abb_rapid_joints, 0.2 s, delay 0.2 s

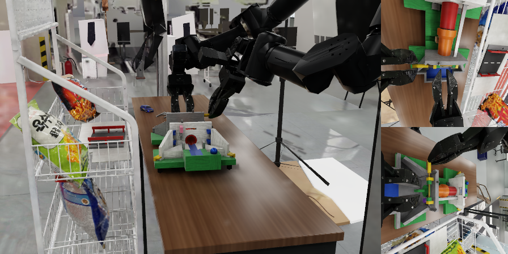R joints -31 -51 42 -75 -22 -3 66, 453 -200 93, 7 80 -60, 100 -9 0, 18. L joints -42 18 -72 -105 116 12 66, 372 -157 112, 30 -45 -84, -7 -89 45, 8. Camera 698 1046 438, -20 -94 -29, -98 21 0
T_ROB_R: MoveAbsJ [-30.6,-50.8,42.4,-74.8,-21.9,-2.7,65.8], vmax, fine, tool0;
T_ROB_R: g_MoveTo 18.0;
T_ROB_L: MoveAbsJ [-41.9,18.2,-71.6,-104.6,115.7,12.3,66.0], vmax, fine, tool0;
T_ROB_L: g_MoveTo 8.4;

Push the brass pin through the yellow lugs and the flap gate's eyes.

T_ROB_R: g_MoveTo 18.2;
T_ROB_L: MoveAbsJ [-43.8,18.5,-73.1,-104.0,117.1,11.4,65.0], vmax, fine, tool0;
T_ROB_L: g_MoveTo 0.0;
